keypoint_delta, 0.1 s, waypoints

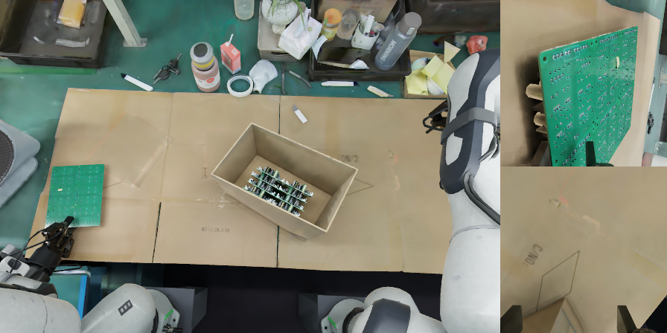R 452 717 268, -7 100 -6, 52 -2 -85, 77. L -575 1047 120, 16 50 85, -2 -86 51, 32. Camera 1073, 0 96 29, 100 0 0

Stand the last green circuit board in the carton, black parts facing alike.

R509494502497499506507501502 L499502498502504498502496502
